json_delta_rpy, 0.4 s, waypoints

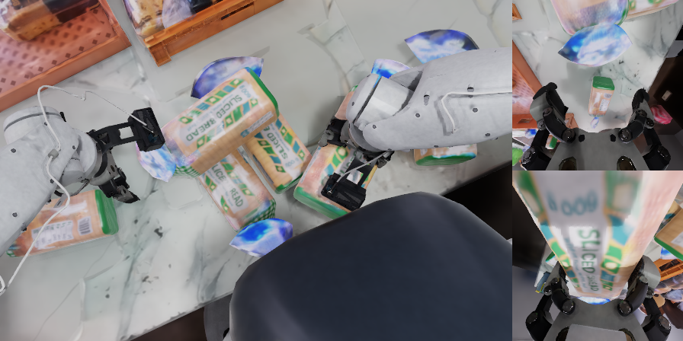R 282 -212 250, -1 0 -100, 80 61 0, 113. L 427 200 255, 2 -15 -99, -100 -1 -2, 120. Camera 193 28 1072, 15 -7 -99, -41 -91 0

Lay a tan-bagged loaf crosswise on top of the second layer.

{"right": {"position": {"x": 28.1, "y": 109.6, "z": 51.5}, "rotation": {"roll": -0.7, "pitch": -0.8, "yaw": -23.8}, "grip": 0.66}, "left": {"position": {"x": -15.7, "y": 147.7, "z": -84.9}, "rotation": {"roll": 7.9, "pitch": 1.0, "yaw": -8.1}}}
